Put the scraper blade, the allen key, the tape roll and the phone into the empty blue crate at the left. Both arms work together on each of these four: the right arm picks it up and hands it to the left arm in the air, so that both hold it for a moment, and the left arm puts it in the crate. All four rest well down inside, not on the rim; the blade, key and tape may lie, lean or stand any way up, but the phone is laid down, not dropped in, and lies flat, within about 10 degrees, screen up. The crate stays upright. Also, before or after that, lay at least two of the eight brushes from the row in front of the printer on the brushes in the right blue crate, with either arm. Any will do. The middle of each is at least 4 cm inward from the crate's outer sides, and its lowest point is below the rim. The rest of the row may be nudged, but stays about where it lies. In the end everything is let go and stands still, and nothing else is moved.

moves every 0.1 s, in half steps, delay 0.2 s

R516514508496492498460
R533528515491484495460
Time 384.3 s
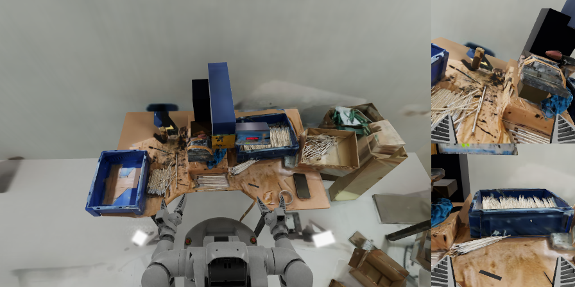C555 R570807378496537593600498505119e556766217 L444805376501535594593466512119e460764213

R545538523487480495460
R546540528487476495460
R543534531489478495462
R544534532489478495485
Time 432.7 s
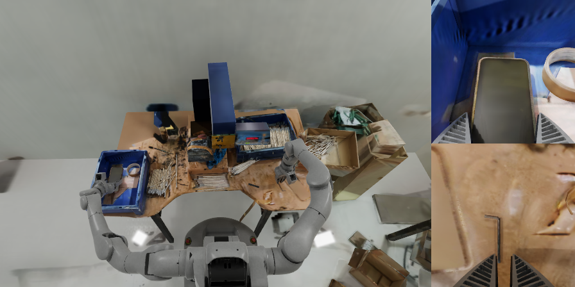C555 R598852419500600500405500469015e607733353 L336853421497577564600500505080e385760302

R506510501 L499506502
R504506500
R503506499e500490500
R503506499e500490500
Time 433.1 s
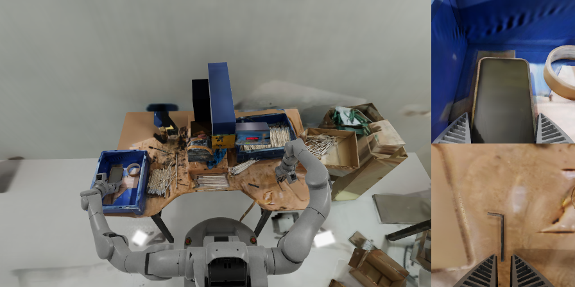C555 R599853420500600500405500469015e607733353 L335854421497577564600500505080e385760303

R495496509
R496498507
hold
hold
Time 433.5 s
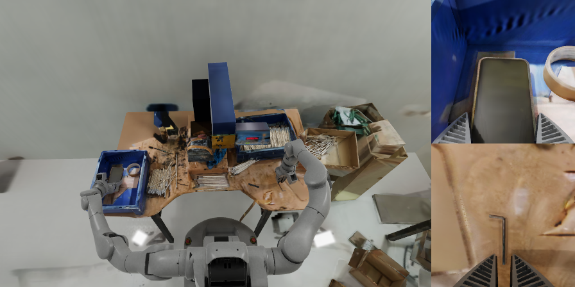C555 R599854419500600500405500469015e607733354 L335854422497577564600500505080e385760303

hold
hold
hold
hold
hold
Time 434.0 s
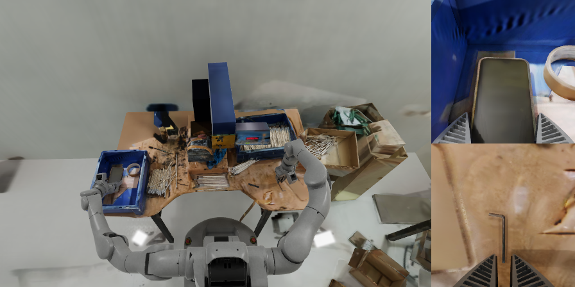C555 R599854420500600500405500469015e606732354 L335854422497577564600500505080e385760303

hold
L500502500
L500504500
L499504502
L501504503
L500500504
L501500503
L501502503
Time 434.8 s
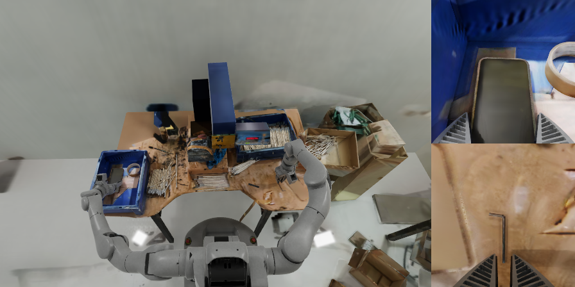C555 R599854420500600500405500469015e606732354 L335856421497577564600500505080e385760303

L502504501
L500500500
hold
hold
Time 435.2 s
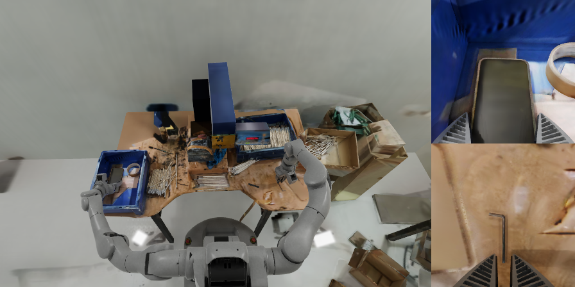C555 R599854420500600500405500469015e606732354 L335856422497577564600500504080e385761303

hold
L500500500500500500519
L500500500500500500519
L500500500500500500513
hold
